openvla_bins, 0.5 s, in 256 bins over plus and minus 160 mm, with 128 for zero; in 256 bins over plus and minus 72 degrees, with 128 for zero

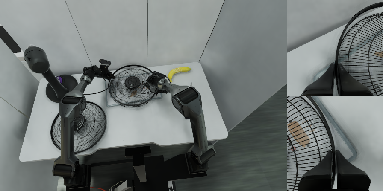R 79 -27 1069, 12 25 96, 91 35 -21, 4. L -223 -135 1132, 30 0 95, 91 30 -29, 5. Camera 940, -2 -53 -85

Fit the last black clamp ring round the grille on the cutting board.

129 132 132 128 128 128 3 128 131 133 128 128 128 6
